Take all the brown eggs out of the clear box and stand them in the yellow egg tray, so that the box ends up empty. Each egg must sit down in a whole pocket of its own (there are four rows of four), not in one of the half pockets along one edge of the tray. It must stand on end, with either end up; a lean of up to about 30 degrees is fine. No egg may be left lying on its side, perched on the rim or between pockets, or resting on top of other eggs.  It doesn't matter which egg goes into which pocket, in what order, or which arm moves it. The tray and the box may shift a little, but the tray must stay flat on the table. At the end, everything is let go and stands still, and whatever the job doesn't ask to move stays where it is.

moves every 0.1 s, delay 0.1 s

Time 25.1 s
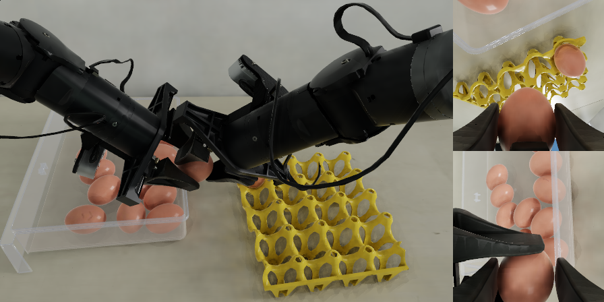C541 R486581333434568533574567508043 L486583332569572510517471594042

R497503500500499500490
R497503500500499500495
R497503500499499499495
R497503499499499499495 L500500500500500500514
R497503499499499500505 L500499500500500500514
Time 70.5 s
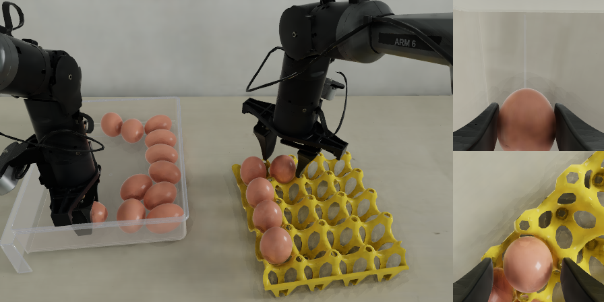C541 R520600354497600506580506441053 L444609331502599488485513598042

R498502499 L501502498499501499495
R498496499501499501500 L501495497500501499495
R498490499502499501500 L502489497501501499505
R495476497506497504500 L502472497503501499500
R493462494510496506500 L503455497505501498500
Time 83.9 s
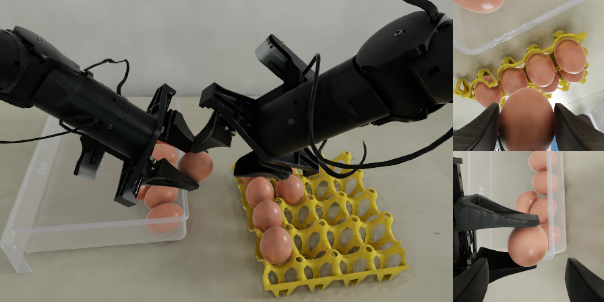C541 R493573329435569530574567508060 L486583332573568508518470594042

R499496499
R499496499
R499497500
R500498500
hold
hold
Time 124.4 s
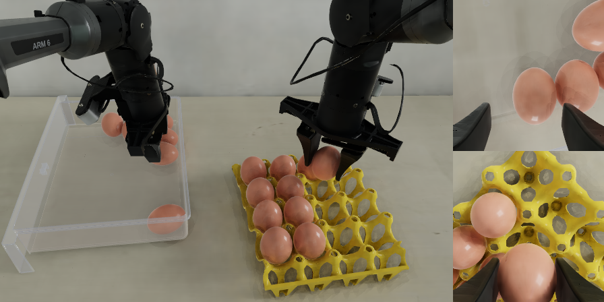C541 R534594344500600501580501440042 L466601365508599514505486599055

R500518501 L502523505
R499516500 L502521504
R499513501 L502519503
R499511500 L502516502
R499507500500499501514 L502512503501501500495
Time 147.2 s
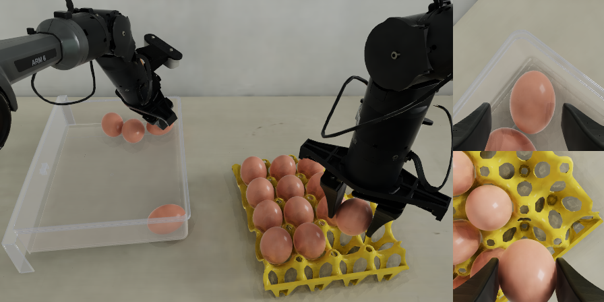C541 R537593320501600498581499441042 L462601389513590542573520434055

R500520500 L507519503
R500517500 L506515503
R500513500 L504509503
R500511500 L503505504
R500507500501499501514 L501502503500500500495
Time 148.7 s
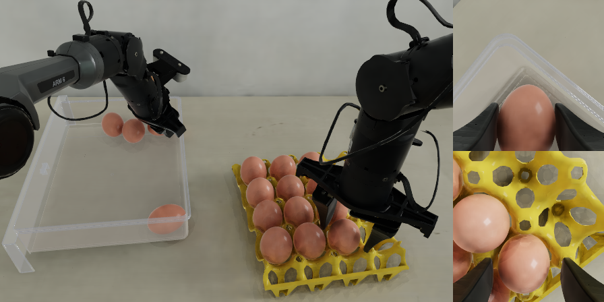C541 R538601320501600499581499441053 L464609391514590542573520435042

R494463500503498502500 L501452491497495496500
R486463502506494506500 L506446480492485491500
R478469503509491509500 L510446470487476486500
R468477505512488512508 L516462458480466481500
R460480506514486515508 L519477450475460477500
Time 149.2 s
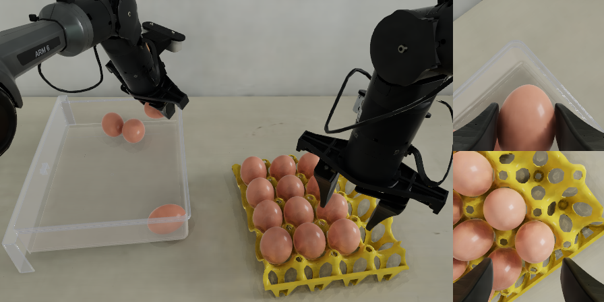C541 R536590321497600504583504444053 L465595387514591538583510445042

R457481508516485517500 L520488445472457475500
R457482508516485518500 L519494443470456475500
R457482508516485517500 L519493443470455475500
R457481508517485517500 L520490444470455475500
R458480507517485517500 L521489445471455475500
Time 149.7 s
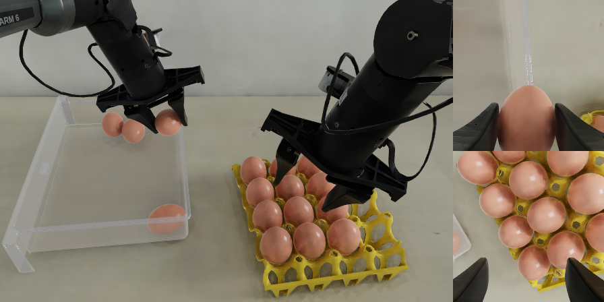C541 R519583325472594519588533466060 L474589364529594515594469513042

R458480507517485517500 L522488448473455475500
R458479508517486517500 L521488450473455475500
R459479508518486517500 L521488451473455475500
R463481507516488515500 L519488456476459477500
R468484507514489513500 L517489461478463479500
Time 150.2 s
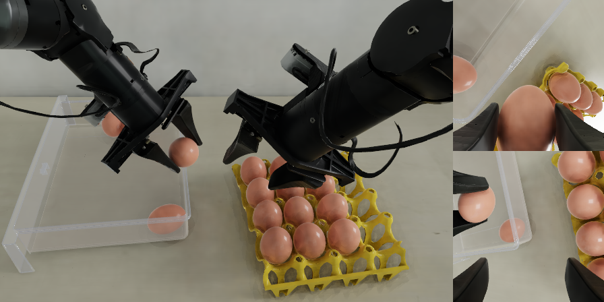C541 R502576328446579529581558494060 L482586342553584506551462577042

R477490505510493509500 L513490473485474485500
R485495503507495506500 L509492483490483489500
R493498502504499503500 L505494492496491494500
R497500501 L502495496499496497500
L501496497
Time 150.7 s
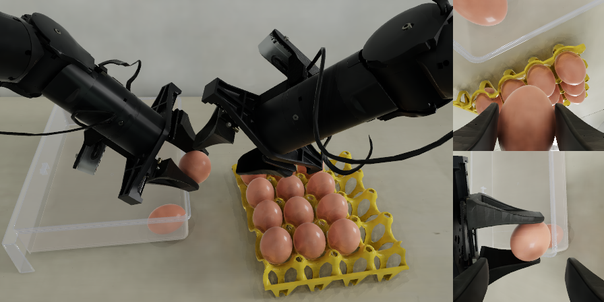C541 R494572329434569531574567508060 L486584333564576511519471594042

R499502500 L501496497
R499502500 L501497497
R500502500 L501497497
R500502500 L501497497
L501497497
R499502500 L501497497
R499502500 L501498497
L500499498
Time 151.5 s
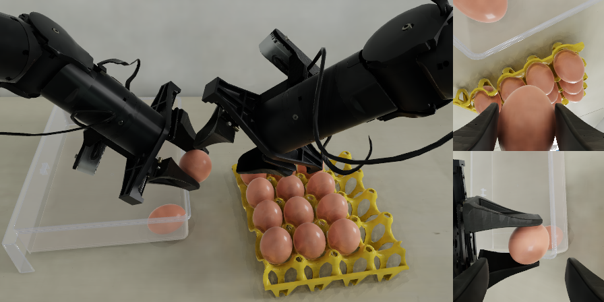C541 R494572329435569531574567508060 L486583333564576512518470594042

hold
hold
hold
hold
hold
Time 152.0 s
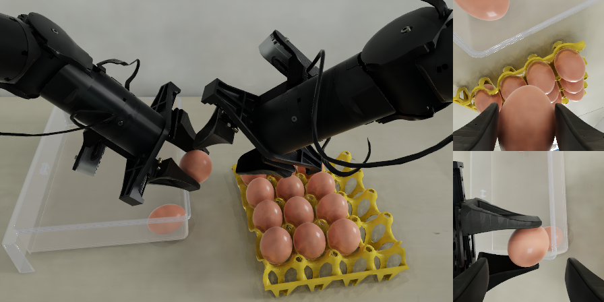C541 R494572329435569532574567507060 L486583332564576512517471594042

R495506502
R491511505
R485516508
R482517511
R481514512
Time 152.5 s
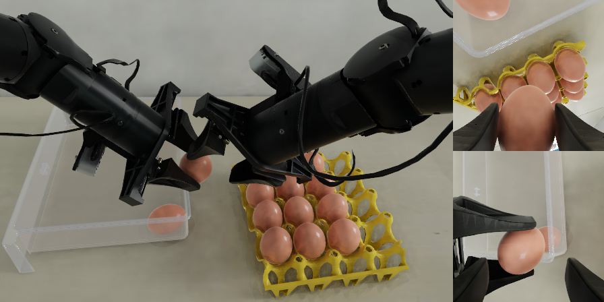C541 R491578330436570531575566507060 L486583332564576512517471594042

R483510512
R486505510
R489502508
R493498506502499502495
R496496505502499502495
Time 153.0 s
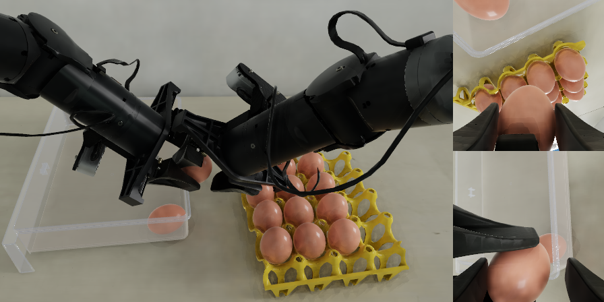C541 R486584332435570531575566507059 L486583332564576512518471594042

R497495504502500501490
R498495504501500501490
R499495503501500501490
R500496504501500501490
R501497503500501500490
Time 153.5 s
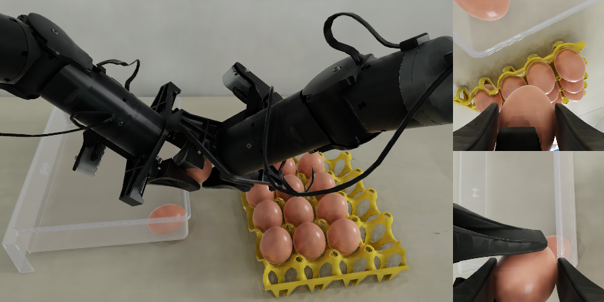C541 R485583332434569531574567508045 L486583332564576512518471594042

R501497503500501500495
R501497503500501500495
R501497503500501501495 L500499500500500500514
R501497503500501501505 L499498500500500500514
R505496502 L496498501500500500508
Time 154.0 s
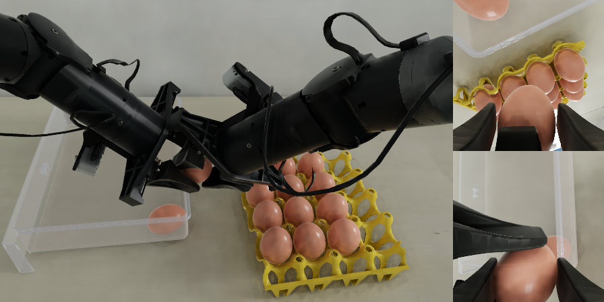C541 R485583332435569531574567508045 L486583332564576512517470594047

R508495501 L492497501
R519494500500501500500 L482496503500501501500
R528491498500501499500 L474494505500503503500
R538490504497505496500 L470497515505510510500
R543492508494508493500 L470500527509517517500
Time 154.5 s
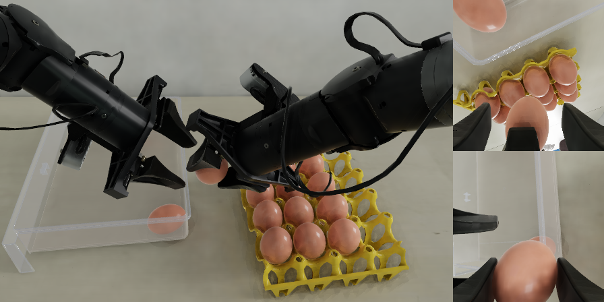C541 R491583333437570533576565505045 L481581334563576513518469593055

R551497516489514488500 L470506543515526526500
R557499522486517484500 L468514552518532533500
R562498528484520482500 L466518558520536538500
R566501529483522480500 L466519560521537540500
R567505528482523479500 L467518560521538541500
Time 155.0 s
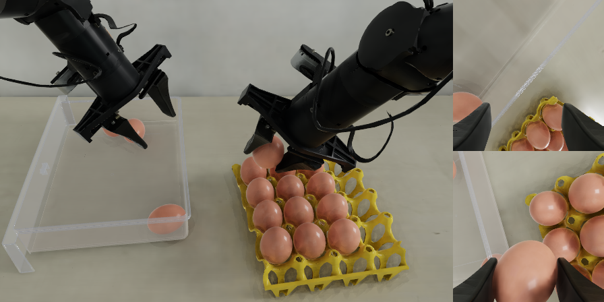C541 R512583341458586530585549479045 L468582355536592515564464568055

R568506527482523479500 L468517561521537541500
R563504524484521480500 L470515556519534538500
R558503521485519482500 L472513551517530534500
R543501514490514487500 L480510536512522525500
R531499508493510491500 L487506525508514517500
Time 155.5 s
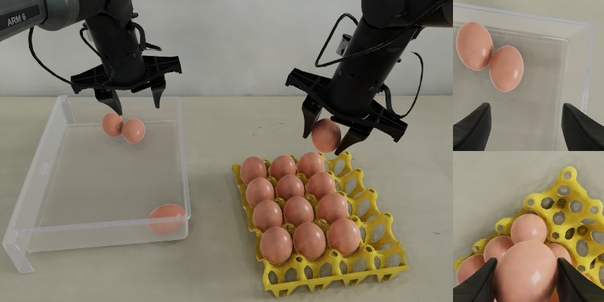C541 R535586352489598517583519448045 L457588378499595532598494521055

R518498504496505494500 L494503514505507509500
R511497502498503496500 L498501508503503504500
R508496501500502498500 L500501505502502502500
R507496501 L500502504
R507496501 L500502504
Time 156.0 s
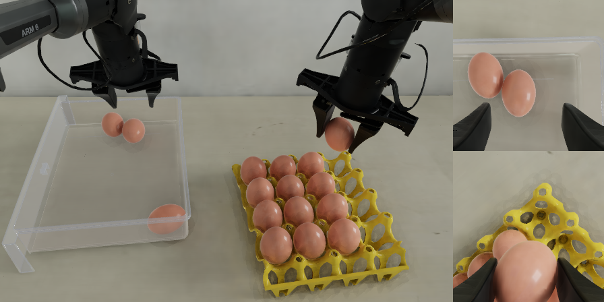C541 R539587354495599513582512444045 L454589382493593536599503512055

R507496501 L500502504
R507496501 L500502503
R506496501 L500502503
R504496500 L500502503
R502496500 L500502503
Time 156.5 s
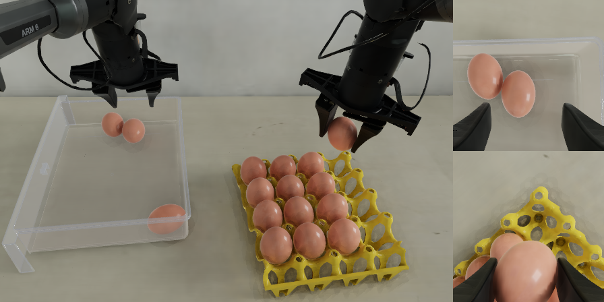C541 R540587354496599513581511443045 L454589382493593536599503512055

R501496500 L500502503
R501496500 L500502503
R501496500 L500502502
R501496500
R501496501
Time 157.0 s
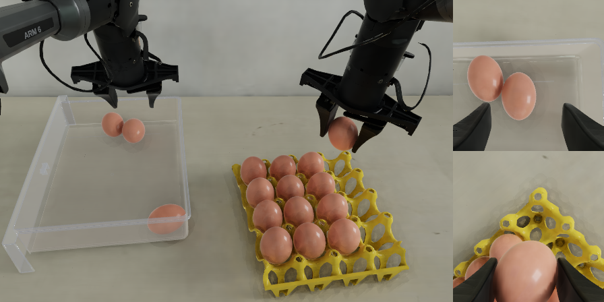C541 R540587354496599513581511443045 L454589382492593537599504511055

R501496501
R501496501
R500496501
R500496501
R501499502499500499500 L500507500499499500500
R503502504 L500514501498498501500
R506509507497500499500 L499522502497497501500
R509518508495501499500 L499526501497496501500
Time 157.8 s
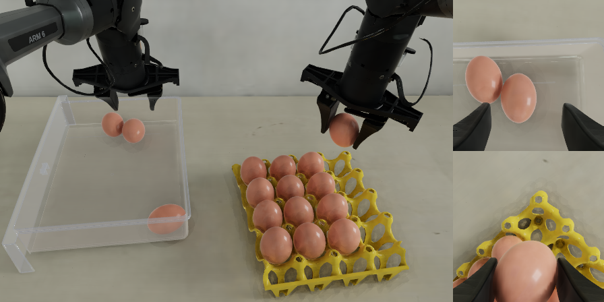C541 R541586355496599514581511442045 L454592383491593536599505512055

R508524506494500498500 L498527501496497501500
R505526504494500498500 L498527502497497500500
R502525501494499499500 L499524504
R501524500495499499500 L498521506
R500520500496499499500 L498516508
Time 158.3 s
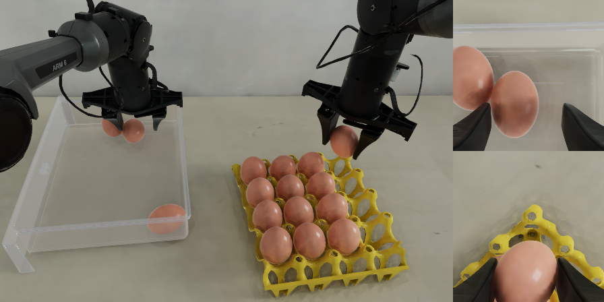C541 R543594358498600508580506441045 L454603383489594532599507514055

R499517500497499500500 L498513507
R499512501 L499509505
R499510501 L498506505
R499507500500499500514 L498502504501499500495
R499506500500499500508 L497500503500499500495
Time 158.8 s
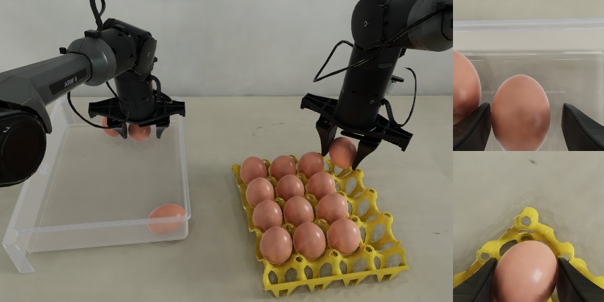C541 R544600357499600503580503441047 L455609385489594532599507513054

R499505500 L497499502500499500490
R499505500 L497498501500499500490
R499505500 L496499499499499500490
R499505500 L496500498499499500490
R499505500 L497499499499499500495
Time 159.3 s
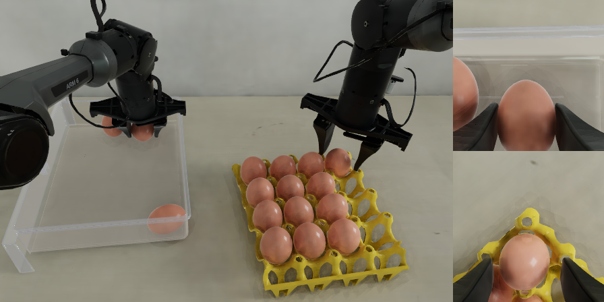C541 R544600357499600504580503441053 L455609386489594533599506513042

R499505500 L496499499499499500495
R499499500 L496493498500499500495
R499493500502499501500 L496487498501499499505
R495478497506498502500 L497470497502499498500
R491465495509497504500 L498452499505499497500
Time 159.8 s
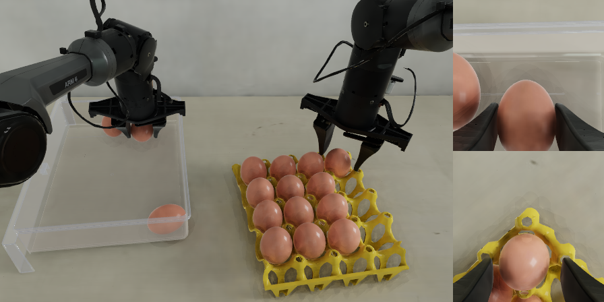C541 R544599357499600504581503441053 L455608385489594533599507513042

R476462489512493509500 L505446488502494491500
R462467483514488512500 L511449476497488485500
R447474475515484516508 L522466454488477475500
R437477470517480519508 L531480438480470468500
R433477468518479521500 L538488426475464462500
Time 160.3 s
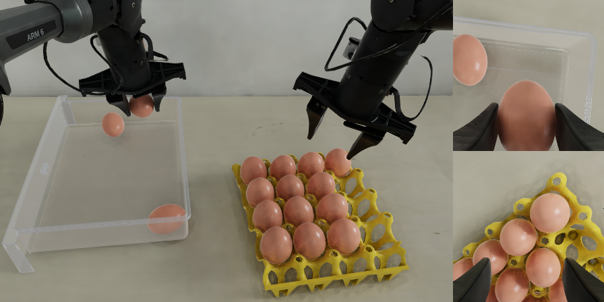C541 R536587352488598518585520451056 L458591380498594533597493523042

R432475468519479521500 L542489422473461460500
R432474468519479521500 L544487423473460458500
R434474468519480521500 L545484427475459458500
R441476471517482519500 L541484437478462462500
R448477474515484517500 L537484445480466465500
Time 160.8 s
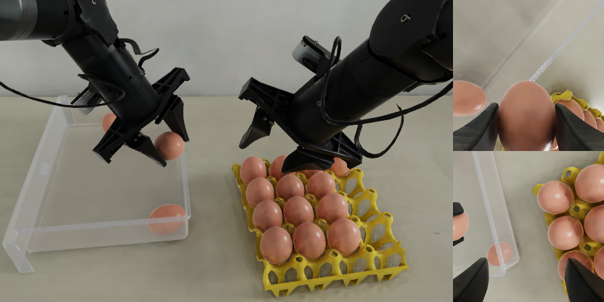C541 R507578335450581530583555490060 L477587345543590508553468579042

R463482482511489512500 L527486462486475475500
R475487488508493508500 L519488476491483483500
R488492494504497505500 L511490489496492490500
R495495498502499503500 L505493495498496495500
R498496499 L502494498499498497500
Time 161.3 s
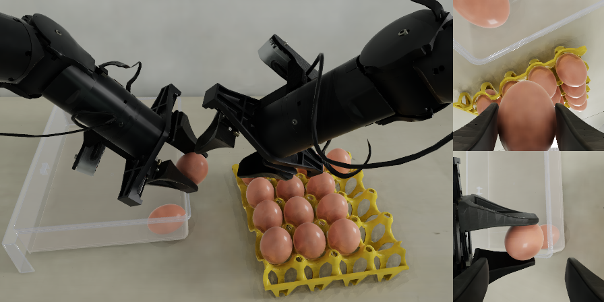C541 R494573329435570531575566508060 L486584333563577511519471594042

R498496499 L501495498
R499497499 L501495498
R499497499 L501495498
R499497499 L501496498
R499497499 L501495498
R499497499 L501495498
R499497499 L501495498
R499497499 L501496498
R499497499 L501495498
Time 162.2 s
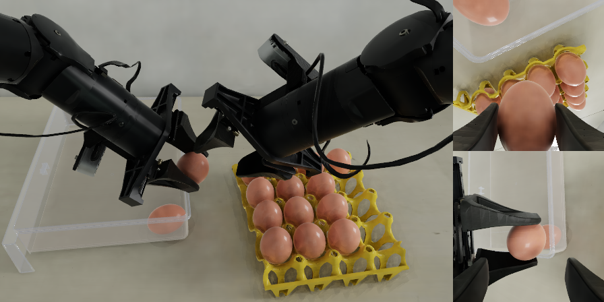C541 R494573329435569531574566508060 L486584333563577511518471594042

R499498500 L501496498
L501497498
L501497498
L501498498
L501498498
L501497498
L501497498
L501497499
L501497498
L501497498
L500498499
R495506503 L501498498
R489512506 L501497498
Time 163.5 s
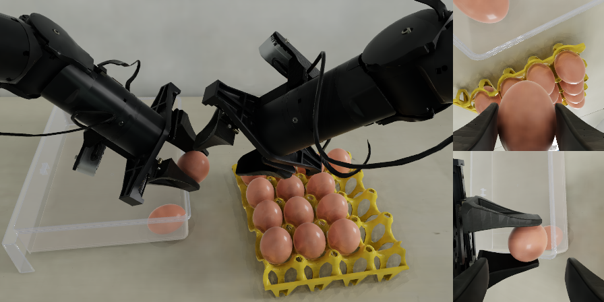C541 R494572329434568532574567508060 L486584333564576512518471594042

R483519511 L500497499
R479523514 L501497498
R479522514 L501498499
R481519513 L500498499
R485514510 L500497499
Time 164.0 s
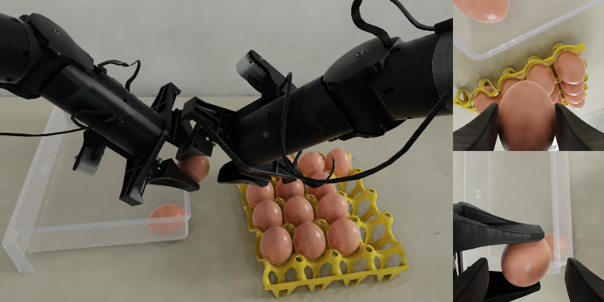C541 R488579332434569531574567508060 L486584333564576512518471594042

R489510508 L501498498
R493506505501500500495 L501498499
R496504504501500500495 L500497499
R497503503500500500490 L501497498
R498503503500500500490 L501497499
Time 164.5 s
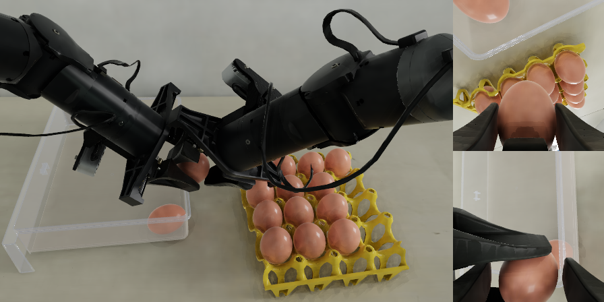C541 R484582334434568532574567509054 L486584333564576512518471594042

R498503502499500500490 L500497499
R498502502499500500490 L500498499
R498502501499500500490 L501498498
R498501501499500500490 L501498499
R498501501499500500495 L501497498
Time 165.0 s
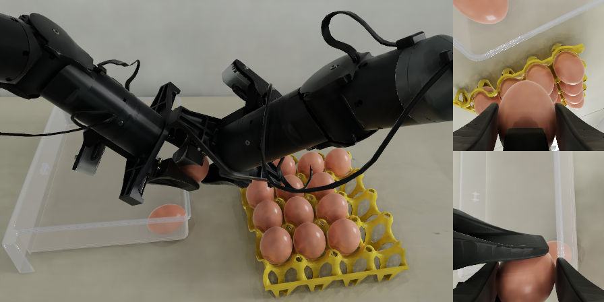C541 R484583334435568532574567508043 L486584333564576512517471594042

R498501501499500500495 L501498498
R498501501499500500495 L500497498500500499514
R498501501499500501505 L500497498500500499514
R502500501 L496496498499500499508
R505500499 L493495499
